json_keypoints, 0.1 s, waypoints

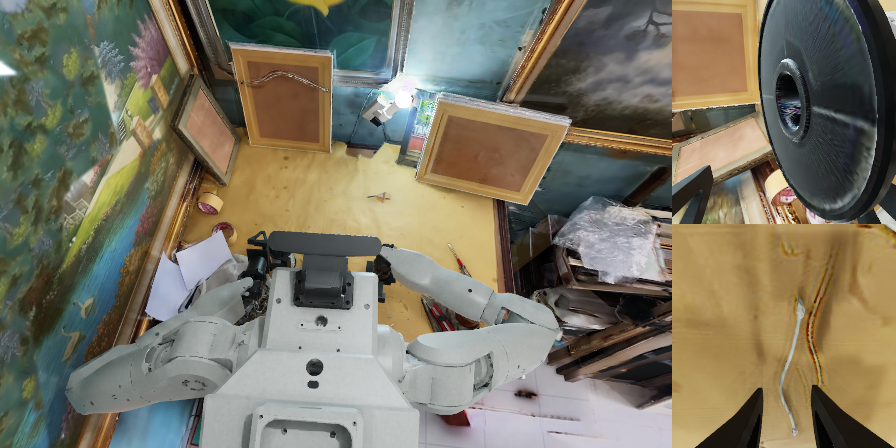R 382 -157 24, 1 0 -100, 8 100 0, 31. L 444 244 137, 92 0 -38, -38 -1 -92, 89. Camera -123 -29 1325, 49 3 -87, 7 -100 1
{"right": {"points": [381.5, -156.1, 143.9, 380.1, -182.3, 24.0, 384.3, -131.0, 23.8]}, "left": {"points": [332.8, 243.8, 182.8, 422.9, 243.6, 86.6, 464.5, 244.3, 187.4]}}

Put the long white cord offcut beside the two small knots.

{"right": {"points": [379.3, -155.8, 134.6, 376.8, -182.1, 14.7, 381.5, -130.4, 14.5]}}
